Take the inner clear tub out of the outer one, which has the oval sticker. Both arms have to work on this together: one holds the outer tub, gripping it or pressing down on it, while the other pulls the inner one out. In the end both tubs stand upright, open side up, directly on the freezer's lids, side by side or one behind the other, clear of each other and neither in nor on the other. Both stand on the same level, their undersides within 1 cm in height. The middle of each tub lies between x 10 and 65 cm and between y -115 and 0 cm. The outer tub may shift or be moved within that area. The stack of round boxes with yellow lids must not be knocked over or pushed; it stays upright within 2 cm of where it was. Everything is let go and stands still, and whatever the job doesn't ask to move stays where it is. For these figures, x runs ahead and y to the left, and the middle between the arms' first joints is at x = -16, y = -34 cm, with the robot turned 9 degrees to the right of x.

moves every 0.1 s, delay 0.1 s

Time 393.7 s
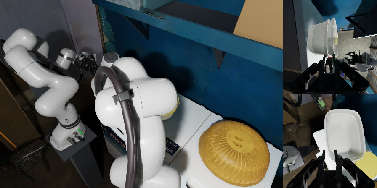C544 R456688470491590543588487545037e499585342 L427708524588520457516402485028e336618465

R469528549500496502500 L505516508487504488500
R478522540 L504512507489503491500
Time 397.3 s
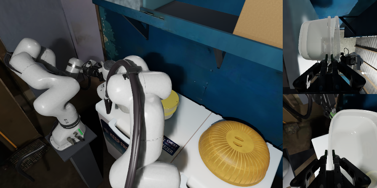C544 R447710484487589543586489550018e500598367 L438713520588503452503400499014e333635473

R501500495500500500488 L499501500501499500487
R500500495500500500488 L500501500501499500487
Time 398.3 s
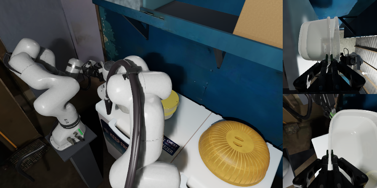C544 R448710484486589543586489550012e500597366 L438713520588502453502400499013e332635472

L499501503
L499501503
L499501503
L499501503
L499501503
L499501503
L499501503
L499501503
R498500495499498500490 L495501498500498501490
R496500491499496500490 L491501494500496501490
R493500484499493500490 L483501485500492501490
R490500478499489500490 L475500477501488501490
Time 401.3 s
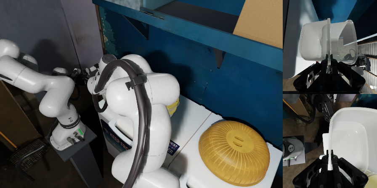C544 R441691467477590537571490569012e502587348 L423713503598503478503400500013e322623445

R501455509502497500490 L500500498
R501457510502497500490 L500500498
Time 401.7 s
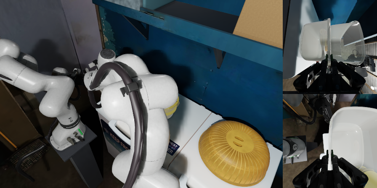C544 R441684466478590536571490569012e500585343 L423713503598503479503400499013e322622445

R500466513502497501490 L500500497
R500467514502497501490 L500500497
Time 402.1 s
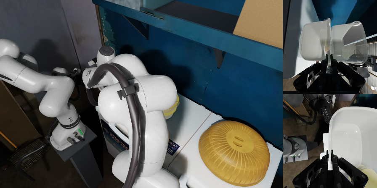C544 R442681466479591536572490569012e499584341 L423713503598503479503400499013e322622445

R498467514503497502490 L501500497
R498470514503496501490 L501500497
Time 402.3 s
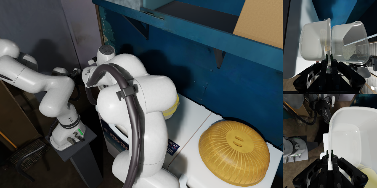C544 R442680466478591536572490569012e498584340 L423713503598503479503400499013e322622445

R498473514503496502490 L501500498
R498475514503496502490 L501500498
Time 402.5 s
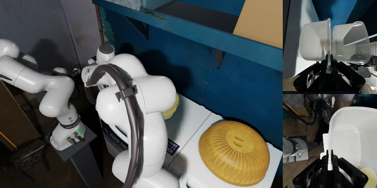C544 R442679466479591536572489569012e498584340 L423713503598503479503400499013e322622445

R498476514502496502490 L501500498
R498476514503497502490 L501500498
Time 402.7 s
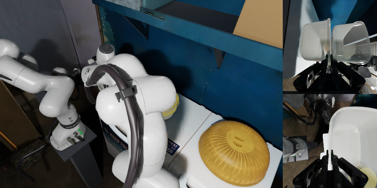C544 R442679466479591536572490569012e498584339 L423713503598503479503400499013e322622445

R498476514503497502490 L501500498
R498479513503497502490
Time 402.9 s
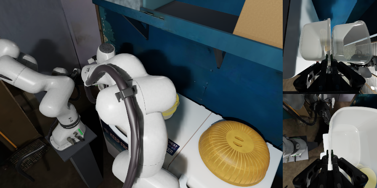C544 R442678467478590536572490569012e498584339 L423713503598503479503400499013e322622445

R499485509502497501490
R499493504
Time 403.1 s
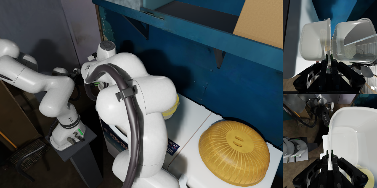C544 R442674469476590538571489570012e498584339 L423713503598503479503400499013e322622445

hold
R499502499
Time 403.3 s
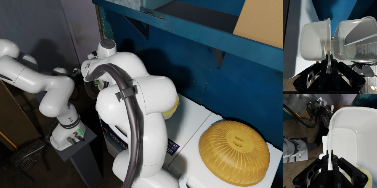C544 R442673470476589538570489571012e498584339 L423713503598503479503400499013e322622445

R500503499
R500502500
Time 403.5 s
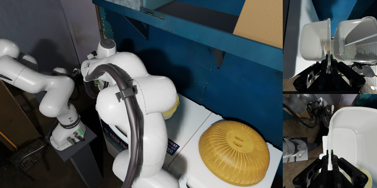C544 R441673469476589538570489571012e498584339 L423713503598503478503400499013e322622445

R500502500
R500502500
R500502500
R500502500
R500502500
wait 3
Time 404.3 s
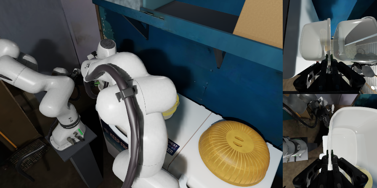C544 R441673469476590537570489571012e498584339 L423713503598503478503400499013e322622445

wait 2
R506500506501500499490
R512500511
R523500521503499497490
R533499529505498495490
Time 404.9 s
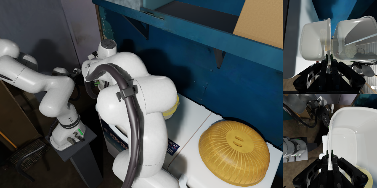C544 R443674470476590537570489571012e499584340 L423713502598503478503400499013e322622445

R543498541507498494490
R550498549508497494490
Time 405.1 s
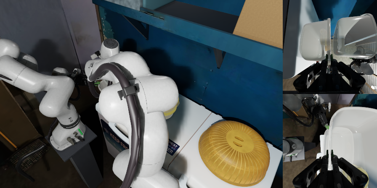C544 R450674474480589540569484570012e501585342 L423713502598503478503400499013e322622445

R554498554508496493490
R555499556508496493490
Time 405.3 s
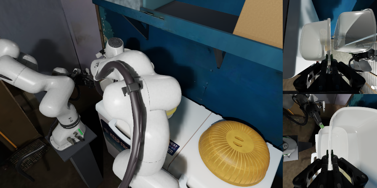C544 R459673481483589543568479570012e504586345 L423713502597503478503400499013e322622445

R554499556508496493490
R552499556509495493490
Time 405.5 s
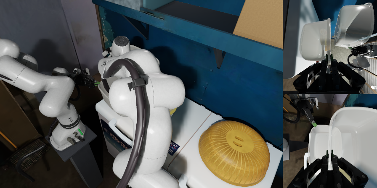C544 R468673488486588546567474570012e507587349 L423713502597503478503400499013e322622445

R551502556508495494490
R550505556508495494490
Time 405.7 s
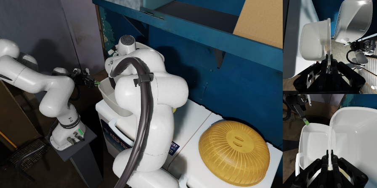C544 R477673496489586549565469570012e510590353 L423713502597503478503400499013e322622445

R543520552504496498490
R536534548501497501490
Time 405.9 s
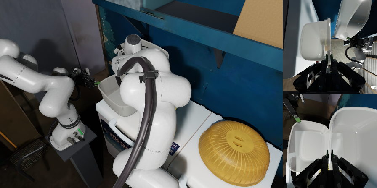C544 R486675502490585551563465569012e514593358 L423713502597503478503400499013e322622445

R525548541497497504490
R518557537495497506490
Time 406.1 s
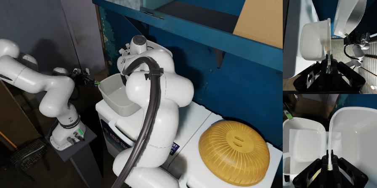C544 R491681507488586550564468570012e518597363 L423713502597503478503400499013e322622445

R513560533493497507490
R511561530492498508490
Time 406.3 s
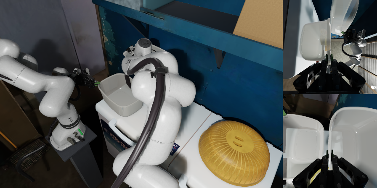C544 R494687510486586548564471571012e521601367 L423713502597503478503400499013e322622445

R508557526492498508490
R505554522493498507490
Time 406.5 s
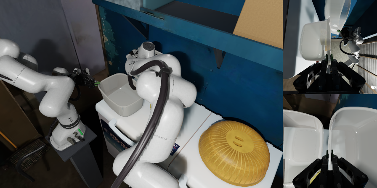C544 R497698513481588544565478573012e525608374 L423713502597503478503400499013e322622445

R502550517493498507490
R499547514494499506490
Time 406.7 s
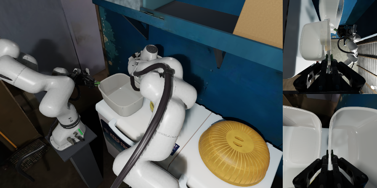C544 R498706515478589540566483573012e527614378 L423713502597503478503400499013e322622445

R497540511495499505490
R495534509496499503490
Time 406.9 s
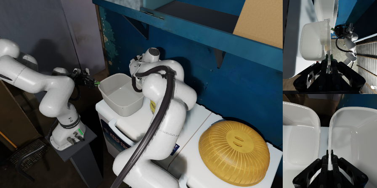C544 R499713516475589538566487574012e529618381 L423713502597503478503400499013e322622445

R494524508498498502490
R494517506
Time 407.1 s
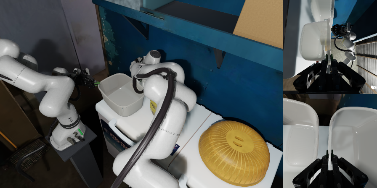C544 R499717517474589537566489574012e530621382 L423713502597503478503400499013e322622445

R494510505
R494509503
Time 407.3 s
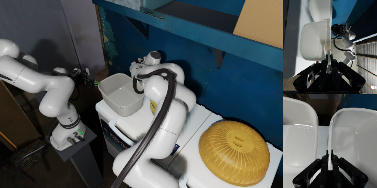C544 R499717517474589537566488574012e530622383 L423713502597503478503400499013e322622445

R494509502
R494509502
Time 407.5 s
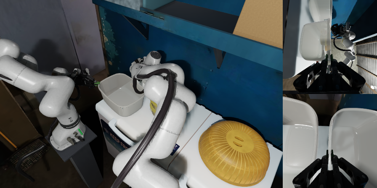C544 R499717518474589537566488574012e530622383 L423713502597503478503400499013e322622445

R494508502
R495508502
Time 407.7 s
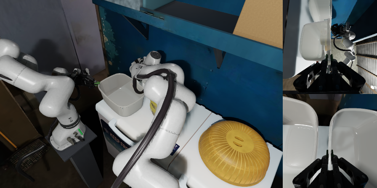C544 R498718518474589537566488574012e529623383 L423713502597503478503400499013e322622445

R496506501
R498505500
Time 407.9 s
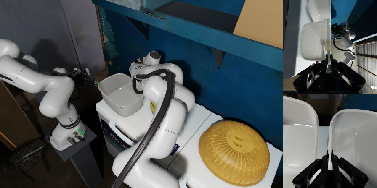C544 R498719518474589537565488575012e529623384 L423713502597503478503400499013e322622445

R499503499
R500503498
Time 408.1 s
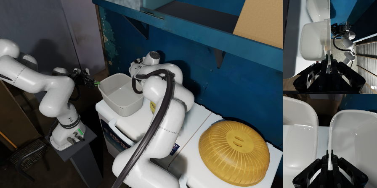C544 R497719519473589537565489575012e529624384 L423713502597503478503400499013e322622445

R501503498
R501503498
R501503498
R501502498499500499516 L500499500500499500514
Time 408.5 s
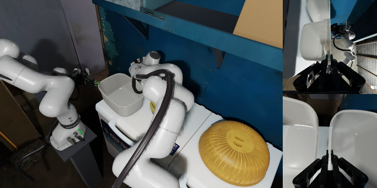C544 R497719519473589537565489575012e529624384 L423713502597503478503400499013e322622445

R501502498499500499516 L500499500500499500513
R501502498499500499516 L500499500500499500513
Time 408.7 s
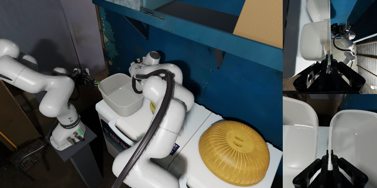C544 R497719518473589536565489575021e528624384 L423713502597503478503400499021e322622445

R500499500500500500507 L500499500500499500505
R500497501
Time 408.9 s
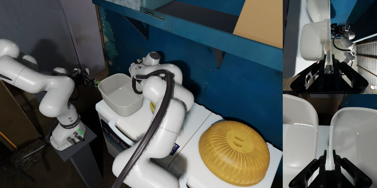C544 R497720518473590535565490575028e528624384 L423713502597503478503400499027e322622445

R500496501
R500496501
R500496501
R499497500
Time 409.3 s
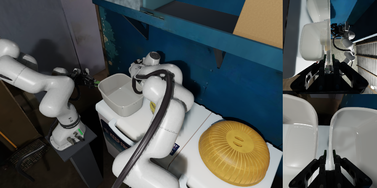C544 R498720518474590536565489575028e528624385 L423713503598503478503400499027e322622445

R499497500
R499498499
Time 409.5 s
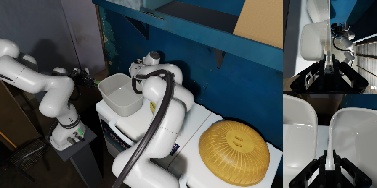C544 R498720518473590536565489575028e528624385 L422713503598503479503400499027e322622445

R499491499 L497500500
R499484498 L492500502
R499471496 L482499504
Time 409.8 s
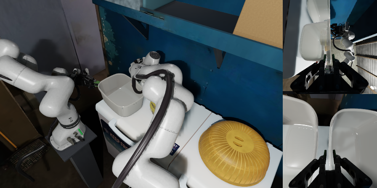C544 R497718519473589536565489575028e528624384 L422713503598503479503400500026e322622444

R500459493 L474497506
R503452487 L468493506
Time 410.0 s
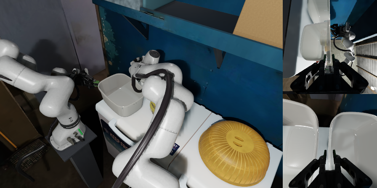C544 R496714519473589537565488575028e528622383 L420713504598502481502400499026e321622443

R505450482 L466491505
R507458479 L470492503500503502500
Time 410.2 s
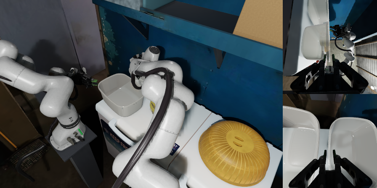C544 R496706519473589537565488575028e527619381 L416711505598501482501400499026e321622441

R507469477 L475493501499504502500
R505484480 L484496499499504503500
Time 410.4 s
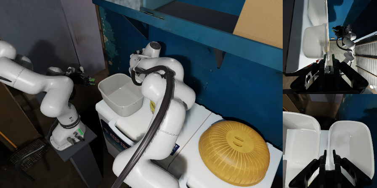C544 R497701518473589537565488575028e527616380 L413710506598500482500400498026e321622440

R504495483 L490498497499505503500
R502501486 L494500496499505504500
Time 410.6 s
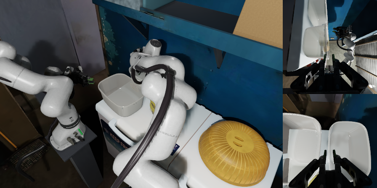C544 R497697517473589537565488575028e527614378 L410709507598500482500400499026e320622439

R502503488 L495500496499504504500
R502502489 L495501496500504504500
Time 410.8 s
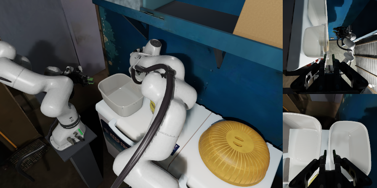C544 R497698516473589537565489575028e527613377 L410709507598500482500400499026e320622439

R503501490 L495501496500504504500
R503499492 L496500497500504503500
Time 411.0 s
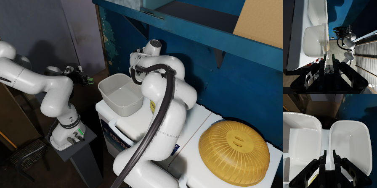C544 R497698515473589536565489575028e528613377 L410709506598501480501400499026e321622439

R502498494 L497500498500502502500
R500498497
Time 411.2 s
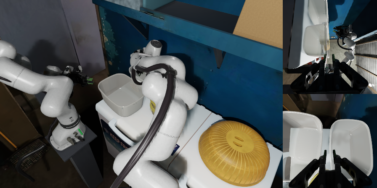C544 R498698514473590536565490575028e528612376 L409709506598503479502400499026e321621439

hold
hold
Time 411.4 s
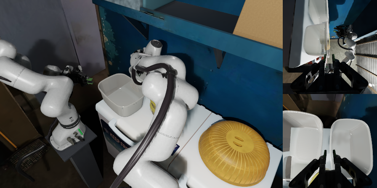C544 R498698513473590535565490575028e528611376 L409709506598503479503400499026e322620439

R500501502 L502501500
R500501503 L502501500
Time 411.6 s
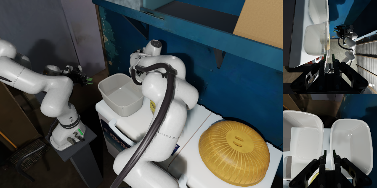C544 R498698513473590535565490575028e528611376 L409709505598503479503400499026e322620439

R500500503
R500500503
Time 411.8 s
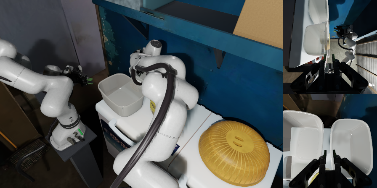C544 R498698513473590535565490575028e528611376 L409709505598503478503400499026e322620440

R500501503
R500501502
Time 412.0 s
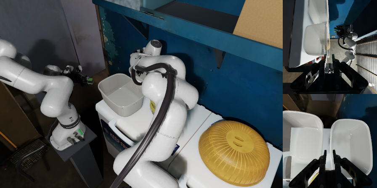C544 R498698513473590536565489575028e528611376 L409709505598503478503400499026e322620440

R500501502
R500501502
R500501502
R500501502
R500501502
R500501502
R500501502
R500501502
hold
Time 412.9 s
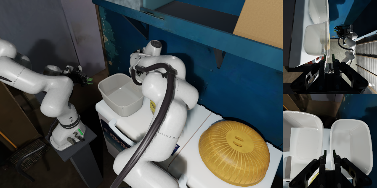C544 R498698513473589536565489575028e528611376 L409709505598503478503400499026e322620440

hold
hold
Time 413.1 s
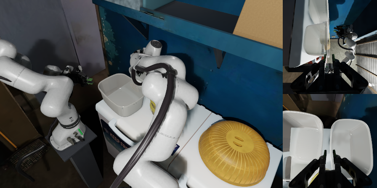C544 R498698513473589536565489575028e528611376 L409709505598503478503400499026e322620440

hold
hold
hold
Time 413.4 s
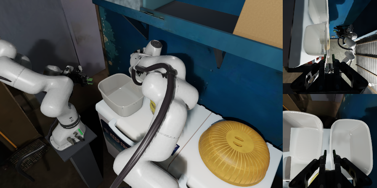C544 R498698514473589536565489575028e528611376 L409709505598503478503400499026e321621440

hold
hold
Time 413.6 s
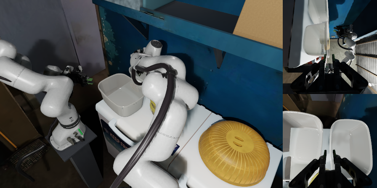C544 R498698514473589536565489575028e528612376 L409709505598503478502400499026e321621440

hold
hold
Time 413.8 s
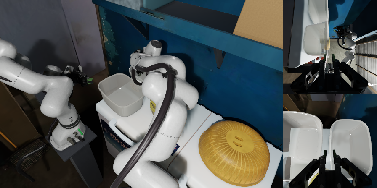C544 R498698514473589536565489575028e528612376 L409709505598503478502400499026e321621440

hold
hold
